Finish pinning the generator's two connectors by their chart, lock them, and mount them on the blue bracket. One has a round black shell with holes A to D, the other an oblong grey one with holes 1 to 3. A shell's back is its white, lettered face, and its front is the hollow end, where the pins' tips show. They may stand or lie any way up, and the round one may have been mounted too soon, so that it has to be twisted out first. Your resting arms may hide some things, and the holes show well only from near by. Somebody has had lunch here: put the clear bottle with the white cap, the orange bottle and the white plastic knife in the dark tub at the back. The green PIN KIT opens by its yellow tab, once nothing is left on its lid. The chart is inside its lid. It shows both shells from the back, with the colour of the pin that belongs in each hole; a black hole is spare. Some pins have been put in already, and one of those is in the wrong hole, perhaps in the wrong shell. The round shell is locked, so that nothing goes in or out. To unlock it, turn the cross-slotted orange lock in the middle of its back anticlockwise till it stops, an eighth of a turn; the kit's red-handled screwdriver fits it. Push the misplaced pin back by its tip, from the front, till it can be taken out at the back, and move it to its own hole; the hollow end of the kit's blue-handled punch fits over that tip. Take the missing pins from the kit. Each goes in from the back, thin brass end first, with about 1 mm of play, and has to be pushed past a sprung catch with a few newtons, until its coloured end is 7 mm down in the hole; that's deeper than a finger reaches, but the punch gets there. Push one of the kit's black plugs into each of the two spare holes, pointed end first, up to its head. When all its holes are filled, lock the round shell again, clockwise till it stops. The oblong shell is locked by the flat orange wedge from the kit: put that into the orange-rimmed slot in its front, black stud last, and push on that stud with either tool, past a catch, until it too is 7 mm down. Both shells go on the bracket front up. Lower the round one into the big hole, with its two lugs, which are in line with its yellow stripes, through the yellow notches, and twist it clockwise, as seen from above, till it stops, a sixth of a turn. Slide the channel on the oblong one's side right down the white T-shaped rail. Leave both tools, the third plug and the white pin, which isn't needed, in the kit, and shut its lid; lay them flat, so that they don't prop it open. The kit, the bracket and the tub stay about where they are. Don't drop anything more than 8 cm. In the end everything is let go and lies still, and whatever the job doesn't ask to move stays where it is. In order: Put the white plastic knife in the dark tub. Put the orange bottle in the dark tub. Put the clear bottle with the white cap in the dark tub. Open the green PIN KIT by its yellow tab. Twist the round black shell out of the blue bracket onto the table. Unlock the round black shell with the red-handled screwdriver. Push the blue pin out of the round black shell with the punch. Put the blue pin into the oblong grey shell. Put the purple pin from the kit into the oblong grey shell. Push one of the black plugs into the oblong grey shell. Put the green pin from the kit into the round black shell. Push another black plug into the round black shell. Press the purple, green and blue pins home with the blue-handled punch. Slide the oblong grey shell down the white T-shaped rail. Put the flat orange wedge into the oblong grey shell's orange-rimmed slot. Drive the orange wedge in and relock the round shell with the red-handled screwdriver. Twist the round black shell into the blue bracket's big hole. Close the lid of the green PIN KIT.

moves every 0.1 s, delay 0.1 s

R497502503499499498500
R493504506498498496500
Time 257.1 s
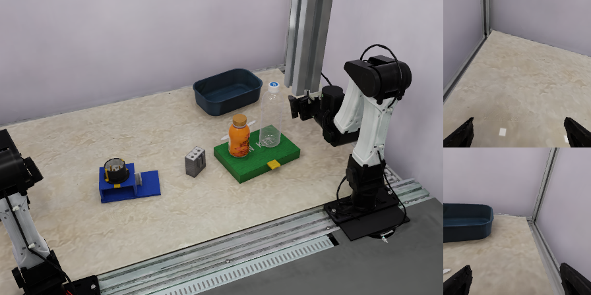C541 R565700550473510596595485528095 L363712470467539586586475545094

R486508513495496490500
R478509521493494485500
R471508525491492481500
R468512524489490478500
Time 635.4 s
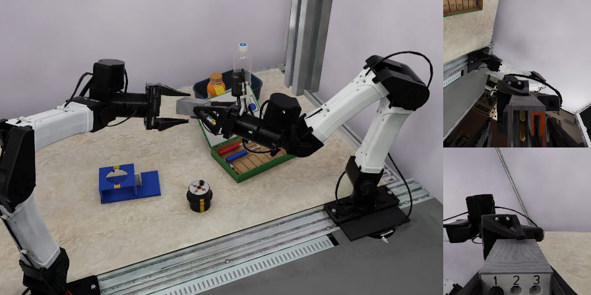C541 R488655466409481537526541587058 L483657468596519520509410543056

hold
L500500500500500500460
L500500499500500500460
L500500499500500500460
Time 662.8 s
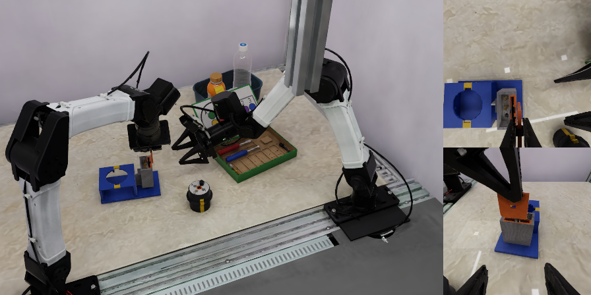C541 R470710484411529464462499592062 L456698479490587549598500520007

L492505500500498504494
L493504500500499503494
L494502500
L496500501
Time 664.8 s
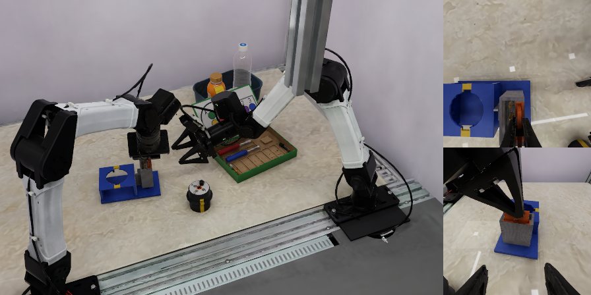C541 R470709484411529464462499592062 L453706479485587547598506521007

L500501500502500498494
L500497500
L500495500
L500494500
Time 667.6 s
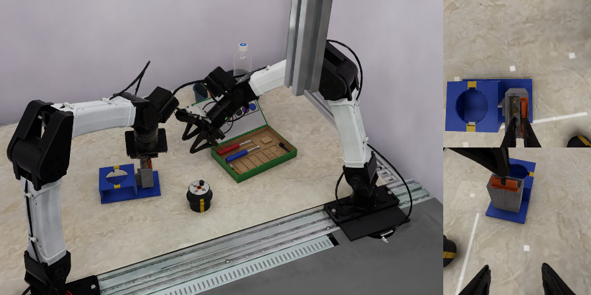C541 R478709494430566472458494591049 L452704478485587547598506521003

R545505514511497470480 L505491501503500498500
R547510512510497469487 L503498501
R547513511510496467500 L502505502
R548517511509496466500 L501513502
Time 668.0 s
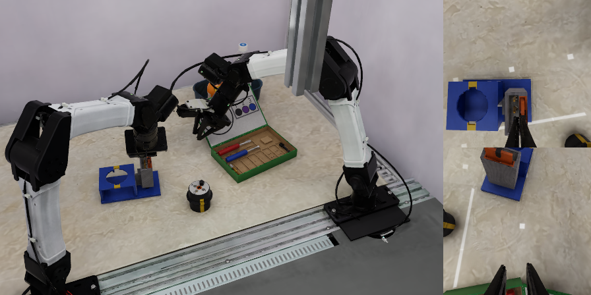C541 R485706500446582482455490589024 L452702478486587548598505521000

R548518512509496466500 L500520500
R550516511509497466500 L499525497
R550513512509497466500 L500524496
R549510512510497466500 L501521497
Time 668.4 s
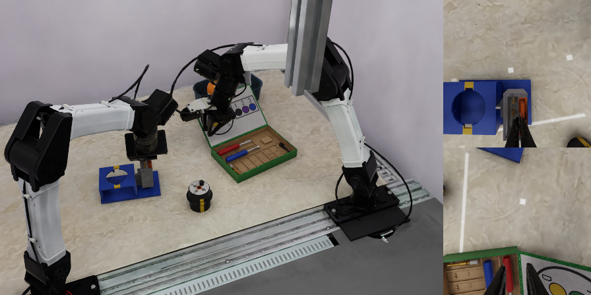C541 R493707506468595493452491587024 L452705478486586549598504521000

R548508512510496466500 L501520496
R548508510509496466500 L500518496
R547507508509495466500 L500516495
R543511505507495469500 L500516495
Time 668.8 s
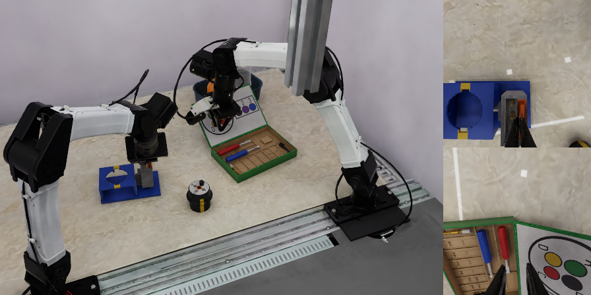C541 R501708512492600505450492586024 L453706478487585551598502521000

R540514503506496473500 L500516495497500501500
R533512499503496479500 L500515495497500501500
R526513497501497484500 L500515495497500501500
R521514495499497487500 L500514495497500501500
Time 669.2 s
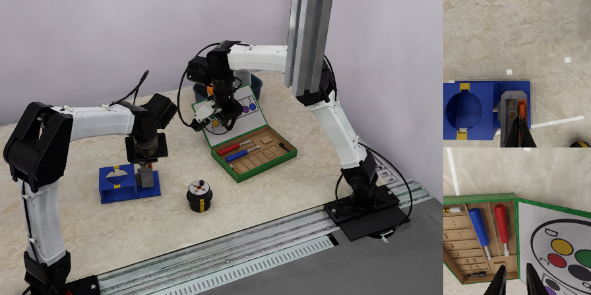C541 R507710516508599513448493585024 L453707478487585551598502521000

R519518492497497488500 L500512497
R518521491496497489500 L500508498
R518521491496497489500 L499507499
R516520491496497491500 L499507499
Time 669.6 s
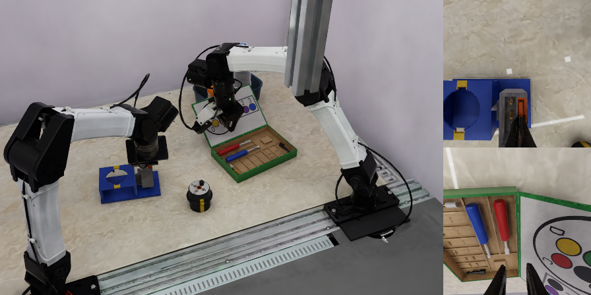C541 R509712516511598514447494585024 L453708477487585550598502521000

R514519492497497492500 L499506499
R514517492497497492500 L499506499
R514513492497497492500 L499506499
R513510492497497492500 L499506499
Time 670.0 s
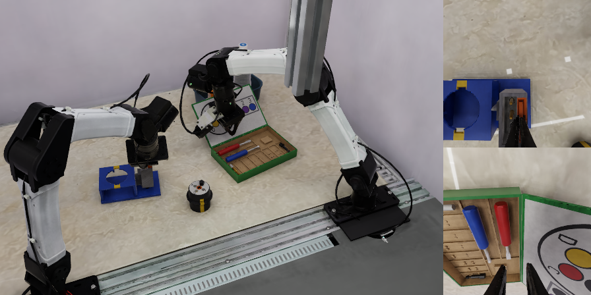C541 R509715516512598514447494585024 L453709477487585550598502521000

R514510492497497492500 L499506499
R514510491497497492500 L499506499
R515510491497497492500 L499506499
R513509492497497492500 L499506499
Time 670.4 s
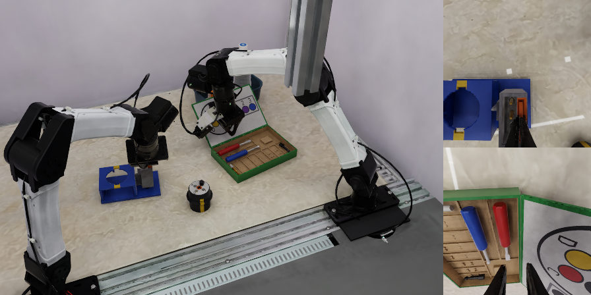C541 R509716516513598514447495585024 L453709477487585550598502521000

R509505495497498494500 L499506499
R506502497498499496500 L499506499
R505499498 L499506499
R502496500 L499506499
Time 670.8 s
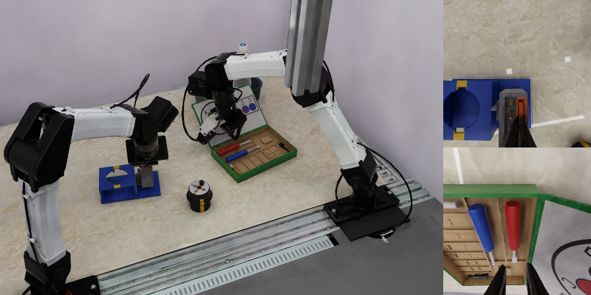C541 R512719514518598512445500583024 L453709477487585550598502521000

R500496500 L499506499
R499496501 L499506499
R498496501 L499506499
R498496502 L499506499
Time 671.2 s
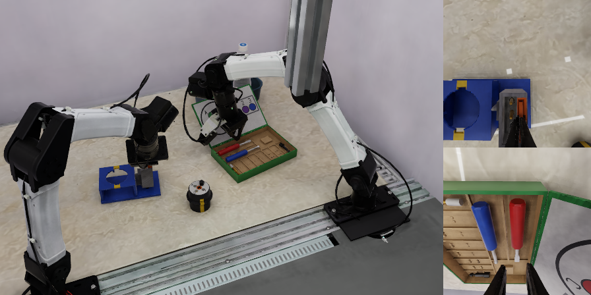C541 R513719514520597511445501583024 L453709477487585550598502521000

R498496502 L499506499
R498496502 L499506499
R498497501 L499506499
R498498501 L499506499
R499498501 L499506499
R499498501 L499506499
L499506499
L499506499
L499506499
L499506499
L499506499
L499506499
L499506499
L499506499
L499506499
R500503501 L499492499502500499500
R501506501 L499480499504500497500
R501509502501501501500 L500472499506500495500
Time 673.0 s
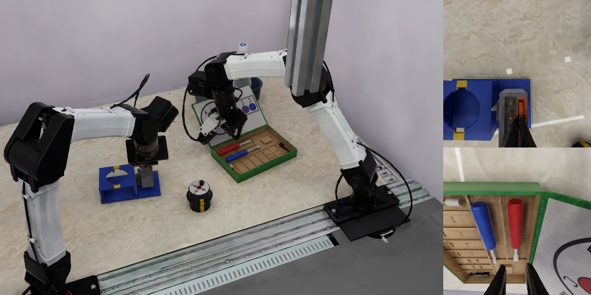C541 R512718514519598512445500583024 L453708477487585550598502521000

R503509501 L499471499507500495500
R504514500 L501466502508500495500
R504516500 L502463505509500495500
R504519500 L503463508509500495500
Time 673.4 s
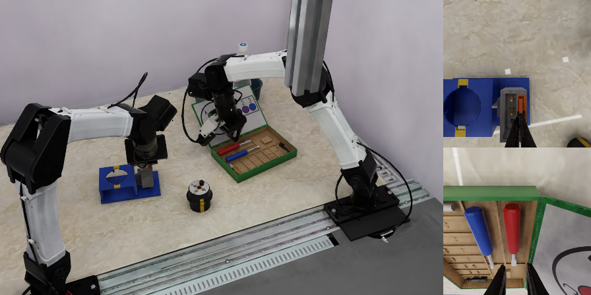C541 R512721515518598512445499583024 L453707477489585551598500521000

R504518500 L504462509510500495500
R503513500 L504462509510500495500
R503513500 L503461509510499495500
R504513499 L503460509510500494500
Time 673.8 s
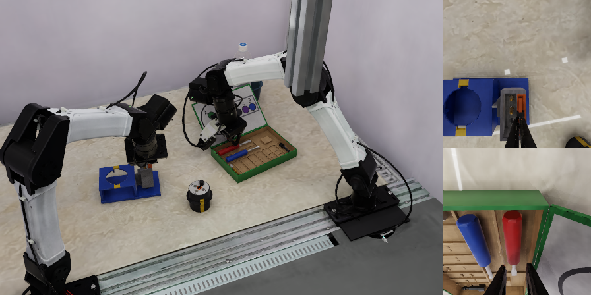C541 R512724515517598513445499583024 L453706477489585552598500521000

R505515499 L503460508510500494500
R505515499 L503461507510500495500
R505514499 L502463508510499495500
R505514499 L502465508509499496500
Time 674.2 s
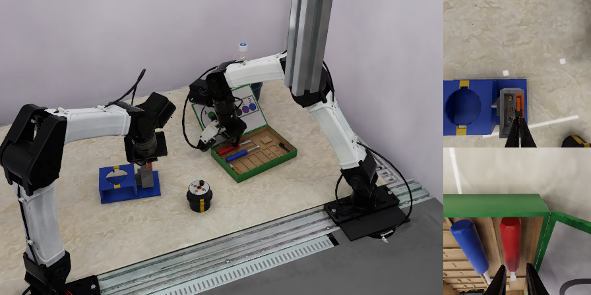C541 R511726515516598513445498583024 L453704477490584553598498521000

R506513498 L502466508509499496500
R505511499 L502466508509499496500
R506511498 L501469507508499496500
R506511498 L500479504506499498500
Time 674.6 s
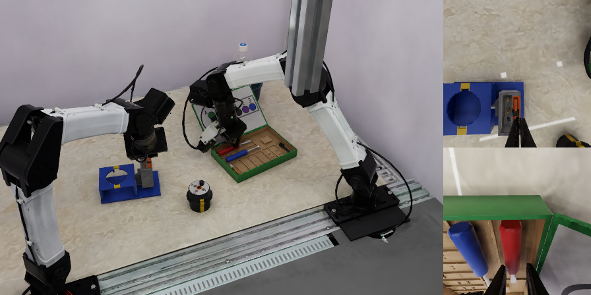C541 R511726515516598513445498583024 L454700478493582556598494521000

R506511498 L498492502
R506510498 L497503500
R504508499499500499477 L498506500
R502505500499500499477 L499506500
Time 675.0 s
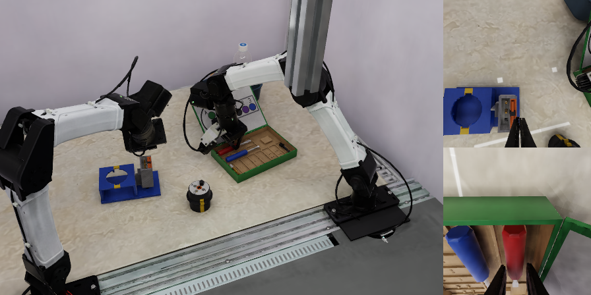C541 R512728514517598513445499583019 L454694479494580560597491521000

R501503500499500500486 L499506499
R502503500499500499486 L500506499
R502503500499500499486 L500506499
R502503500 L500506499
R502503500 L500506499
R501503500 L500505499
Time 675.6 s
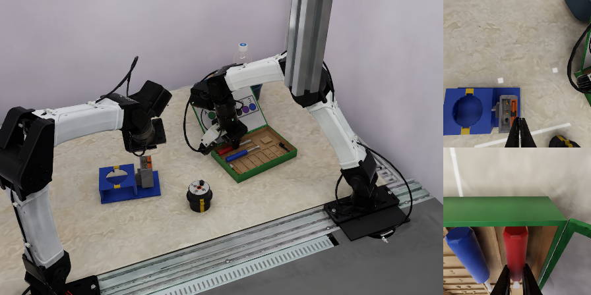C541 R512728514517598513445499583015 L454694479493579560597492521000

R501503500 L500504499
R501503500 L500503499
R501503500 L500502499
R500503499
R500503499
R500503499
R500502499
R500502499
R500502499
R500502499
R500502499
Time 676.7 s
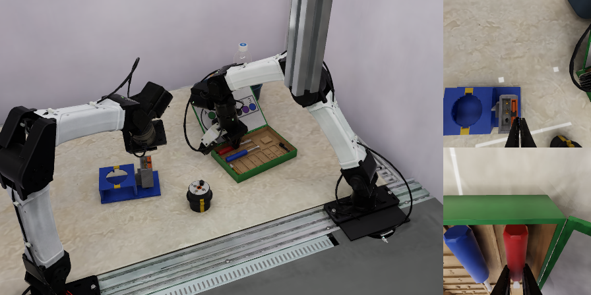C541 R512728514517598513445499583015 L454696479493580560597493521000

R500502499
R500502500
R500489499 L497502500499503500500
R500475499 L495504501498504499500
R499462498 L491508500496511498500
R498450498499500502490 L490509501495518497500
R490446493497500508490 L487507502496523495500
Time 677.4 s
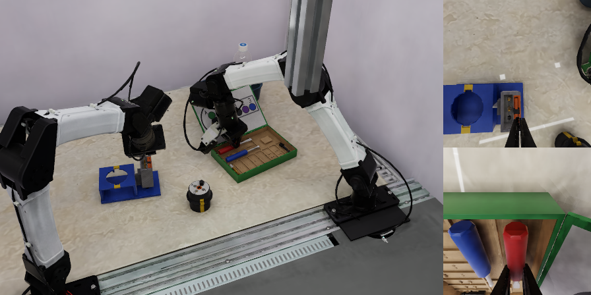C541 R512726514519598512445501583015 L453700477494583556598495518000

R484449487494500513490 L490501503499527493500
R476453480490500519490 L496493502503531491519
R468453476488500524490 L499489502506533490519
R461450475487500529490 L500488502509534489535
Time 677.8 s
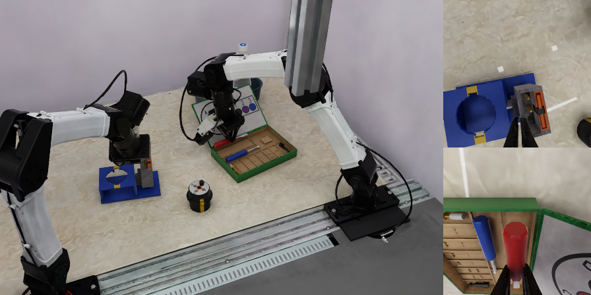C541 R509720512513599505446503584015 L446707475506588547600493500010

R456446474487500532490 L501487501511534489520
R452441474487500535490 L501484501514534489531
R448439474487500537490 L503481500516534489520
R458444481492500530490 L506479503515526491516
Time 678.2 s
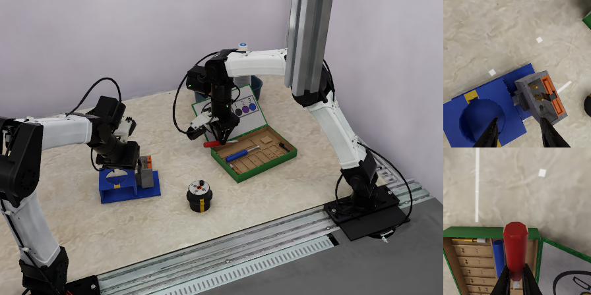C541 R499715504492599487445507584015 L441709473526585545595485473055

R458444480492500531490 L508478501517526491505
R458443478490501531490 L506477501519527491500
R453440475488501534490 L501477498521528490500
R452439472486501536490 L498475497523528490500
